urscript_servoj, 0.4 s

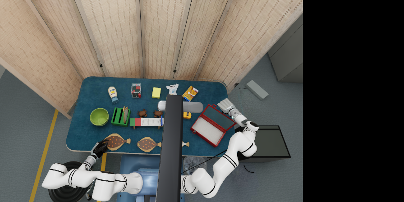R joints 50 -56 -20 -46 -109 47 43, 489 -522 197, -11 -10 -99, 91 40 -15, 27, tips -31 80 135, -35 122 134, -30 80 72, -46 84 67, -64 89 60. L joints -10 -70 13 -84 99 66 -120, 257 330 138, 64 -58 50, 67 11 -73, 23, tips 34 81 133, 39 120 131, 32 81 71, 49 85 65, 65 90 57. Camera 4 31 1297, 45 -1 -89, 2 -100 2
servoj([0.8760, -0.9722, -0.3441, -0.8090, -1.9049, 0.8239, 0.7431]) # right
rq_move(182) # right
set_thumb([-0.031, 0.080, 0.135]) # right
set_index([-0.035, 0.122, 0.134]) # right
set_middle([-0.030, 0.080, 0.072]) # right
set_ring([-0.046, 0.084, 0.067]) # right
set_little([-0.064, 0.089, 0.060]) # right
servoj([-0.1674, -1.2274, 0.2238, -1.4724, 1.7322, 1.1492, -2.0895]) # left
rq_move(194) # left
set_thumb([0.034, 0.081, 0.133]) # left
set_index([0.039, 0.120, 0.131]) # left
set_middle([0.032, 0.081, 0.071]) # left
set_ring([0.049, 0.085, 0.065]) # left
set_little([0.065, 0.090, 0.057]) # left

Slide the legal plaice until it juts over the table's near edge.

servoj([0.9255, -0.8775, -0.3679, -0.8880, -1.9305, 0.8269, 0.7810]) # right
rq_move(164) # right
servoj([-0.1999, -1.1926, 0.1937, -1.5098, 1.6746, 1.0824, -1.8508]) # left
rq_move(182) # left
set_thumb([0.034, 0.082, 0.133]) # left
